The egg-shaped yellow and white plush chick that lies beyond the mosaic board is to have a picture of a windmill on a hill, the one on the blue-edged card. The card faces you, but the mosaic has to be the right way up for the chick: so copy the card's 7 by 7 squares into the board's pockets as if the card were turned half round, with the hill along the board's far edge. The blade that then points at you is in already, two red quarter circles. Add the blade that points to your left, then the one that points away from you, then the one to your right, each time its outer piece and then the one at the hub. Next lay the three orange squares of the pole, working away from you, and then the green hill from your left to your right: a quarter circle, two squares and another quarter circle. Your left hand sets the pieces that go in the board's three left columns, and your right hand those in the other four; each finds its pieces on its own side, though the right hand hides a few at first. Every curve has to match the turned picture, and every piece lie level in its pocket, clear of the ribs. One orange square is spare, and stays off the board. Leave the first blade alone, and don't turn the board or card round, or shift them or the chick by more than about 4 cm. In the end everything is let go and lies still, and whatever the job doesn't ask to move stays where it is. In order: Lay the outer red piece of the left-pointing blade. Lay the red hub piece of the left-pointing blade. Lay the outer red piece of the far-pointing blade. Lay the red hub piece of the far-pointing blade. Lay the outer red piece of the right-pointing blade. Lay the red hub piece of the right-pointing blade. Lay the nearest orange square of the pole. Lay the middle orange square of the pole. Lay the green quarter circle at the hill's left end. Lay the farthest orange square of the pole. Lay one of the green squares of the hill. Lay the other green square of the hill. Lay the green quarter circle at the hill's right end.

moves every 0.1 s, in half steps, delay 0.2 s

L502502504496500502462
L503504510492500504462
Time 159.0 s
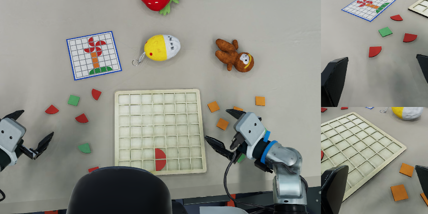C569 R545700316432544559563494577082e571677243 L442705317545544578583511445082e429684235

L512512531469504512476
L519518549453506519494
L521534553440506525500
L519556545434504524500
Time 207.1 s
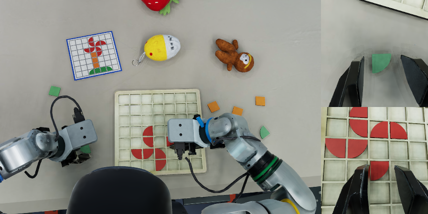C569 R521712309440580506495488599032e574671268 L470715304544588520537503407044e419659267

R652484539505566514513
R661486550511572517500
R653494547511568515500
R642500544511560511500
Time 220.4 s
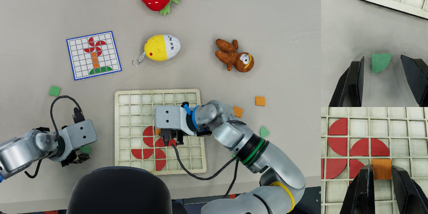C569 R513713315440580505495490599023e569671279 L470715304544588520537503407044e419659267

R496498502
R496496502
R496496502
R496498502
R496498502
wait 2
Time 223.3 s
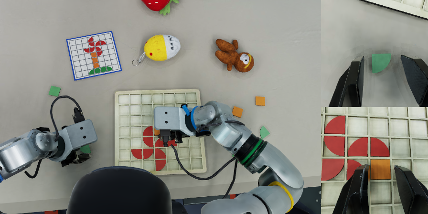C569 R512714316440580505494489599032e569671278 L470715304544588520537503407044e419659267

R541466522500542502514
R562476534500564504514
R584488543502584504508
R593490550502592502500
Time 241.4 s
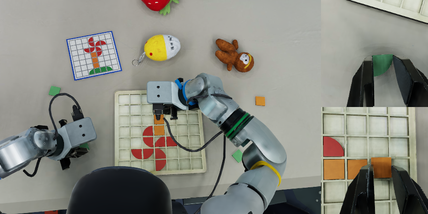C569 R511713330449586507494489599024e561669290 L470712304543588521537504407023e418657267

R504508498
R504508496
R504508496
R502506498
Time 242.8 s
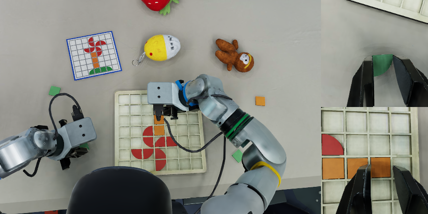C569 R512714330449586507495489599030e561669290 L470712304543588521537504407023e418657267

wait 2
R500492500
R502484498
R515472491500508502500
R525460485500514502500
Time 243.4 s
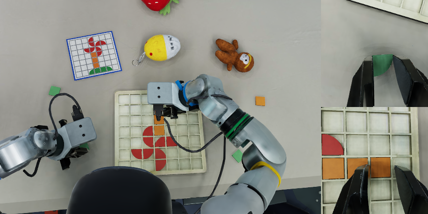C569 R512714330450586507495489599032e561669289 L470712304543588521537504407023e418657267

R554466465500530506514 L506496506
R577478450500544508514 L511492511500504500500
R594482439503552510508 L534490538498510502500
R592476441507554512500 L554490561498518502500
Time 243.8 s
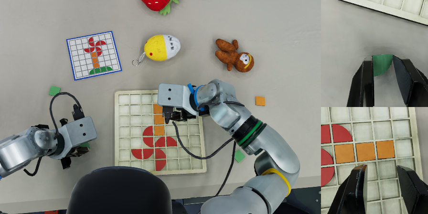C569 R521711326451587513508490599041e567667283 L471711305544587521537504407023e419658269

R587476447509552513500 L575496593498524504500
R581472459513550511500 L574506607498524508500
R580478467517548511500 L576512609498524508500
R584484469517548509500 L566516606500522508500
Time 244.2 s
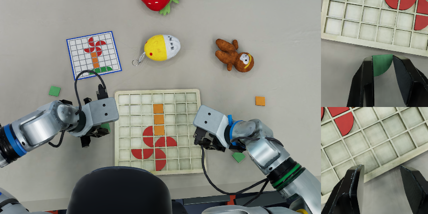C569 R540712312456585527543493590045e578663261 L485708317549586514523503403023e429661282

R586490475520546507500 L545520587502516508500
R584496475518544503500 L528522568504510506500
R565500484512530499500 L507522543504504504500
R543504491506518496500 L502518526504502502500
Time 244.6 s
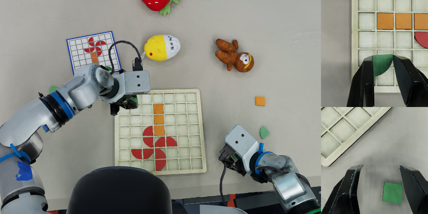C569 R555713303462581545569492572045e579658242 L499710332549587506510501400023e448662294

R520502495502506498500e493508488 L495510516
R510504493 L500508506
R504504492 L500506502
R502504492
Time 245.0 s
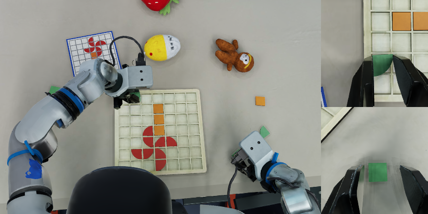C569 R562713302468578553577488563045e576660235 L499713337549587506509502400023e454663296

R502504494
R502504494
R500502494
R502502496
hold
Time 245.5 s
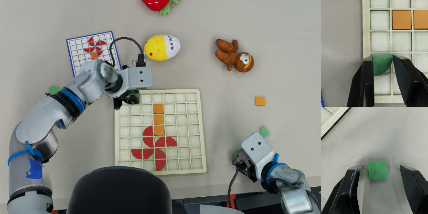C569 R562713302468579553577488563045e576660235 L499714336549587506509502400023e454663296

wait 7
L500504502500506500500
L500508502500512500500
L500510502500510500500
L496508502
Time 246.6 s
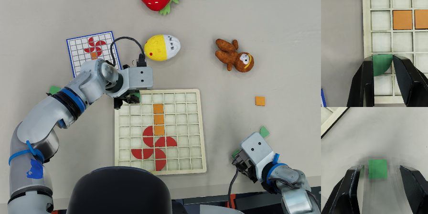C569 R562713301469579553577489563045e576660235 L500715337548587505506503400023e454663296

L498504500
L498504498
L498504498
L498504498
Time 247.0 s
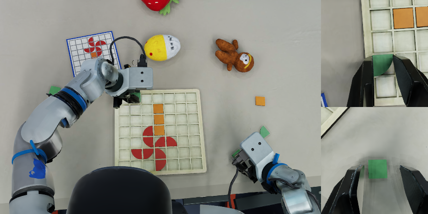C569 R562713301469579553577488563045e576660235 L500715337549587504503503400023e456663296

L498504498
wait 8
L500500498
hold
hold
hold
hold
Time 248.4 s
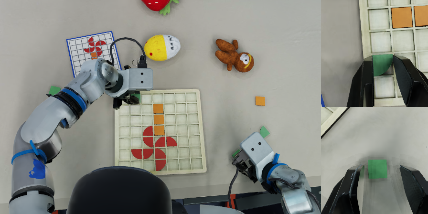C569 R562713301469579553577488563045e576660235 L500716337549587504502503400023e456664296

hold
hold
L500500500500502500509
L500500500500502500509
L500500502500500500506
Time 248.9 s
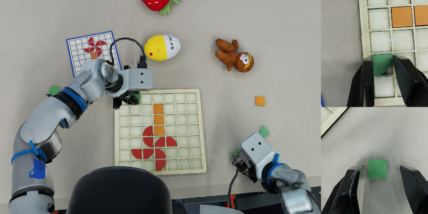C569 R562713301469579553577488563045e576660235 L500716337549587504503503400025e455664296

hold
hold
hold
hold
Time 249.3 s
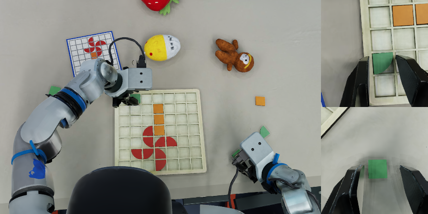C569 R562713301469579553577488563045e576660235 L499716337548587504503503400031e455664296

hold
L500490500
L500480500
L490468501500492500500
L478460503500482498500
L448468503500458494513
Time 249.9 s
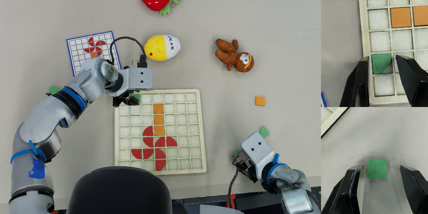C569 R562713301469579553577488563045e576660235 L499714337548588504502503400031e454663296

L426478504500440492513
L390490503501414490507
L371494506503398488500
L353498509507386488500
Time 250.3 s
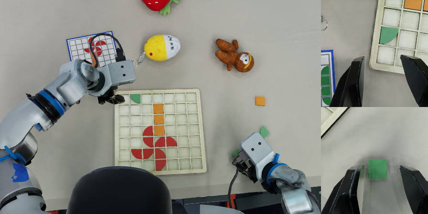C569 R562713301469579553577488563045e576660235 L487711338546587518531503405043e443662292

L353500511509384488500
L363500514511394491500
L373500516512404495500e498556458
L411500513508436496500e508542474
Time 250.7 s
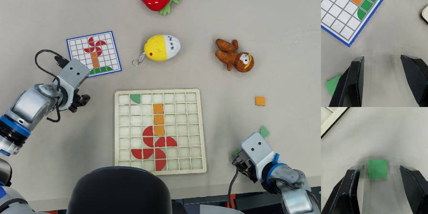C569 R562713301469579553577488563045e576660235 L461714339527584546584502446044e431669281

L441502509506460498500
L460498506504480504500
L480504499500492504500
L486502497
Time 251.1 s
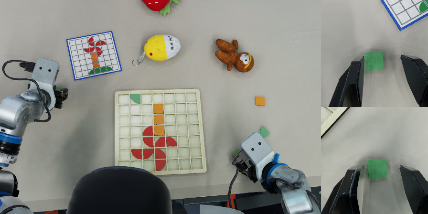C569 R562713301469579553577488563045e576660235 L448714341512581557598500479044e432676276

L490504495
L492502496
L494502498
L494502498
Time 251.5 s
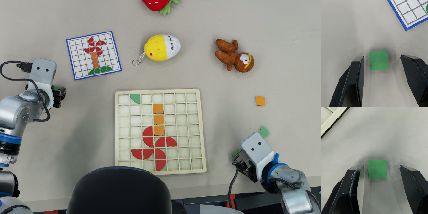C569 R562713301469579553577488563045e576660235 L447715342510582557598501481044e432677276

L494502498
L496502498
hold
hold
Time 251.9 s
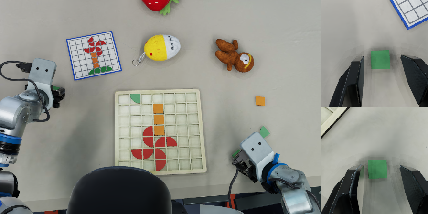C569 R562713301469579553577488563045e576660235 L447715341509582557598502482044e432677276

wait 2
R498508498500500500491 L500508500500500500492
R496518496500498500491 L498516500502498500492
R496520496500498500495 L498516502502498498495
R498516498 L502512502
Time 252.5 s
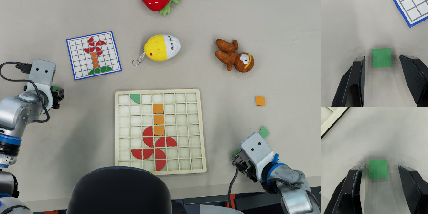C569 R562714301468579552577489563040e576660235 L446716341508582557598503482039e432677275

R498508500 L504506502
L504504502
L506502500
R500504500 L504502500
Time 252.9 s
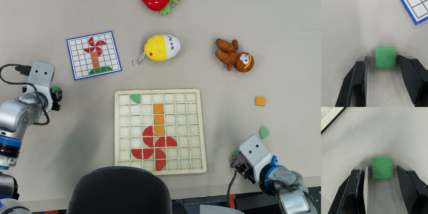C569 R562716301467579552576489564037e576661235 L445717341508582557598503483036e432677275

R500504500500502500491 L506502500500500498492
R502504498500502500491 L506502500498500498492
R504504498498502498487 L502502500498500500487
R502504498498500500491 L502502498498500500490
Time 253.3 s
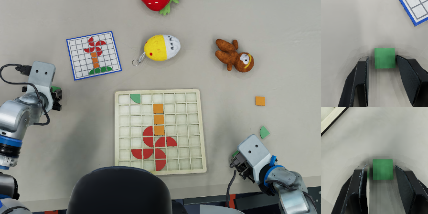C569 R561716301467579552576489564031e576661235 L446717341508581558598503483031e432678275

R500504496498500500495 L502502498498502500495
R500502496
R500496496 L504490498
R500488496 L502478498
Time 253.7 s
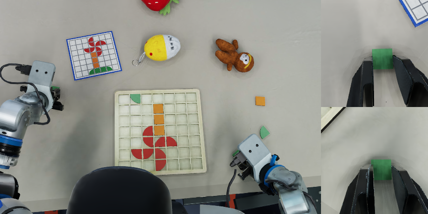C569 R562716301468578553576488564024e576661235 L446717342508581558598502483024e432677275

R498476498500500500506 L526462498500516500507
R498466502 L550446501504532498500
R493462510 L596456500504562498500
R493466512506498502500 L635476492502586500500
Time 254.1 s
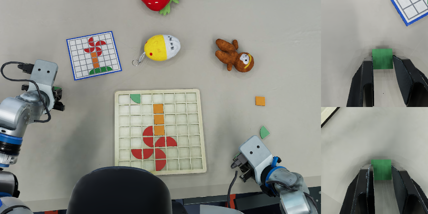C569 R563715299470581551577488563024e576660234 L448714341511582556597503477024e432676277

R493478510504498502500 L657490491502602502500
R493484510 L661500490502608502500
R494488508 L659508487502608502500
R493488510506498502500 L657512487502606502500
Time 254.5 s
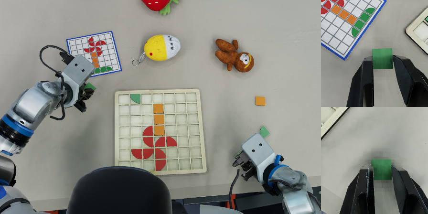C569 R563712300470581551577488563024e576658234 L473708340540581543573501431024e434669283

R493488510506496502500 L621516493504586504500
R496490508506498502500 L588520499506568504500
R496492508 L542520504506538504500
R498494504 L517516509506520502500
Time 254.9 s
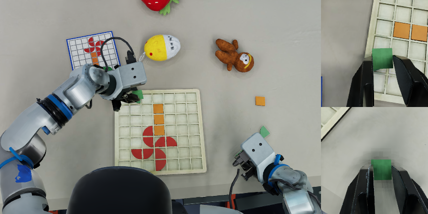C569 R563711300470580551576488563024e576658234 L501710336558581512520500402024e448665293

L501510510504506500500
L501504510
L502498508
L502496506
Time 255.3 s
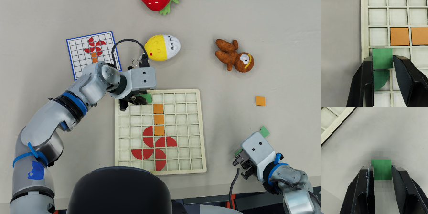C569 R562711301469579552576488564024e576658234 L505714336558581505508501400024e455666295

L504494504
L504494504
L504494504
L504494504
L504494504
L502494504
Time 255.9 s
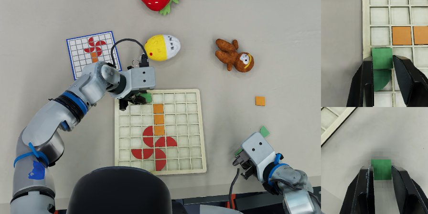C569 R562711301469579552576488564024e576658234 L505715337558581505508501400024e456666295

L502496504
L502496502
hold
hold
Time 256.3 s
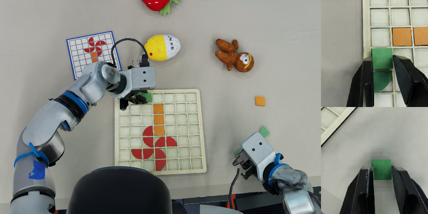C569 R562711301469579552576488564024e576658234 L505715337558581506507502400024e456666295

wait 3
L498504502
L498508500500502500500
L498508502
L500508498
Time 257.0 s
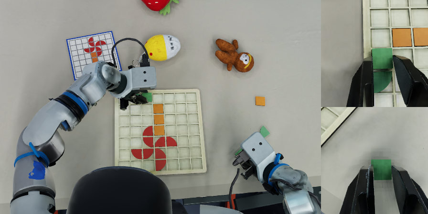C569 R562711301469579552576488564024e576658234 L505714337558581506507502400024e456666295

L500508496
L500506496
L500506496
L500506496
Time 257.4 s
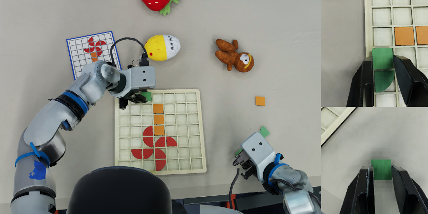C569 R562711301469579552576488564024e576658234 L505715338559581506507503400024e457666295

L500506496
L500506496
L500504498
hold
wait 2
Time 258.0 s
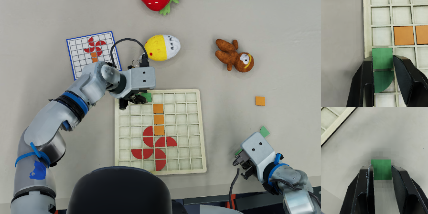C569 R562711301469579552576488564024e576658234 L505715337559581506507502400024e457666295

hold
L500502498
hold
hold
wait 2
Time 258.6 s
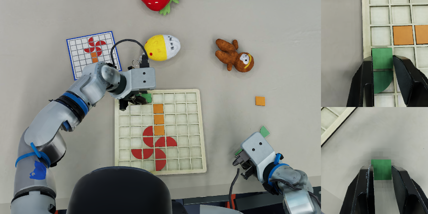C569 R562711301469579552576488564024e576658234 L505716337559581505506502400024e457667295

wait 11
L500500500500500500514
L500500500500500500509
hold
hold
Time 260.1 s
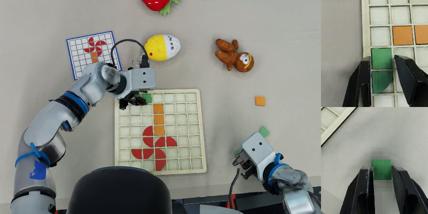C569 R562711301469579552576488564024e576658234 L505716337559581505506502400031e457666295

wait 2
L500484500
L500466500
L496444498
L498428496
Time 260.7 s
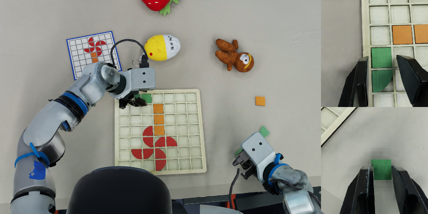C569 R562711301469579552576488564024e576658234 L504715337558581505506502400033e456666295

R494498506500496500500 L487442487500500496540
R487494511500492500500 L479462481500500496540
R458488530498478500500 L448478467500500498535
R433486546498466502500 L425488451500500498517
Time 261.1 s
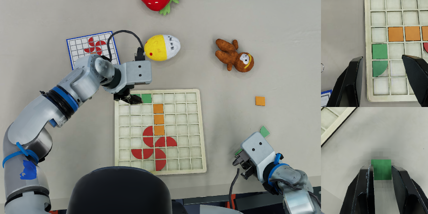C569 R562710301468579552576488564024e576658235 L501706336557582506507503400056e449662294

R413492555496456502500 L403490440500500498506
R411504553494456502500 L404488436
R415516549490456499500 L413486443502504494500
R417524543488456497500 L427484450504506494500
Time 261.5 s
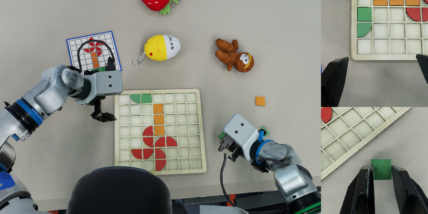C569 R549706312457577547559485579024e579659248 L483706328554584507510502400081e434660287

R415528547488454493500 L458484467504504494500
R413528553488450491500 L481486483504504494500
R412526563491448489500 L498490496502502494500
R416526569495446490500 L500494500
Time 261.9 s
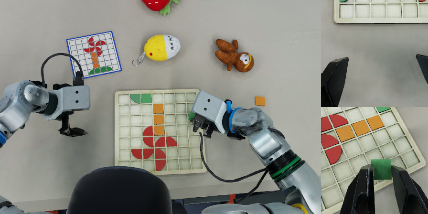C569 R530705324443576531533487594024e575665269 L469705320555583507508503400081e423657276

R436528560497456490500 L500496502
R455528549499466490500 L500496502
R482526533500482492500 L500496502
R493520522504490494500 L500496502
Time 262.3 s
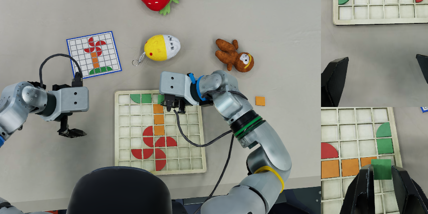C569 R513709334437577509502490599024e562669288 L469704319556583507507504400081e423657276

R503510514504496496500
R499502512506498496500
R499496512
R497492510
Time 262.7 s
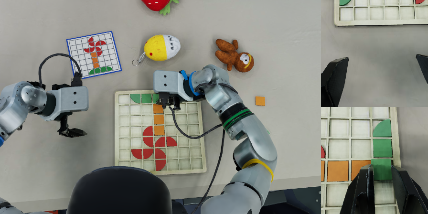C569 R511714336439579505496491600024e557671292 L469704319556582508508504400081e423657276

R498492508
R498490508
R497490510
R499490510
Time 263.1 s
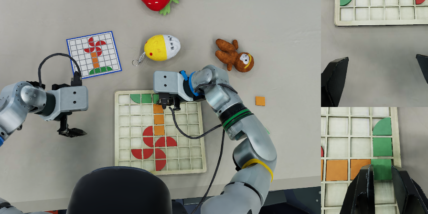C569 R511714336439579505496491599024e557671292 L469704320557582508508504400081e422657275

R499490510
R500494506
R500496504
hold
